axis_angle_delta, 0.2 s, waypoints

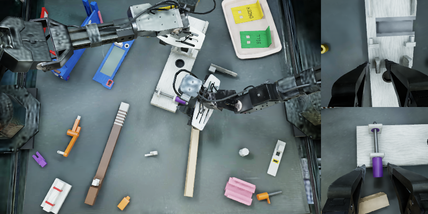R 26 -59 35, 28 62 -73, 91 -41 0, 31. L 198 -54 55, 24 -11 -97, -39 -92 1, 23. Camera -199 8 874, 24 0 -97, -4 -100 -1

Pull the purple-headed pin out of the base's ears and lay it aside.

right position: 0.0 0.0 0.0; rotation: 0.58 0.51 -0.64 0.2; gripper: 0.0
left position: 0.0 0.0 -0.1; rotation: 0.22 0.19 -0.96 0.6; gripper: 0.0
